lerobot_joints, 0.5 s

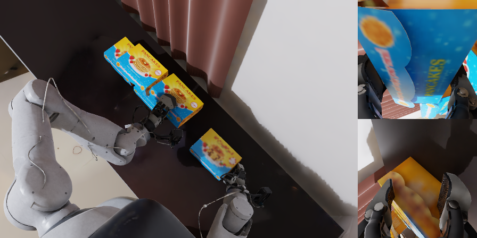R joints -76 -90 70 -76 8 39 5, 467 -23 39, 57 38 -73, -73 -17 -66, 60. L joints 39 -32 13 -104 117 33 -62, 434 314 166, 94 13 -32, -32 -1 -95, 87. Camera 200 7 1344, 18 20 -96, 74 -67 0
{"right_j1.pos": -75.8, "right_j2.pos": -90.4, "right_j3.pos": 70.0, "right_j4.pos": -76.0, "right_j5.pos": 7.8, "right_j6.pos": 39.1, "right_j7.pos": 4.5, "right_grip.pos": 50, "left_j1.pos": 38.6, "left_j2.pos": -31.7, "left_j3.pos": 13.2, "left_j4.pos": -104.4, "left_j5.pos": 116.6, "left_j6.pos": 32.7, "left_j7.pos": -62.0, "left_grip.pos": 72}

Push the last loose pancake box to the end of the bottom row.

{"right_j1.pos": -72.2, "right_j2.pos": -102.0, "right_j3.pos": 68.4, "right_j4.pos": -66.2, "right_j5.pos": 7.4, "right_j6.pos": 37.6, "right_j7.pos": -2.6, "right_grip.pos": 50, "left_j1.pos": 38.6, "left_j2.pos": -31.7, "left_j3.pos": 13.2, "left_j4.pos": -104.4, "left_j5.pos": 116.6, "left_j6.pos": 32.8, "left_j7.pos": -62.0, "left_grip.pos": 67}
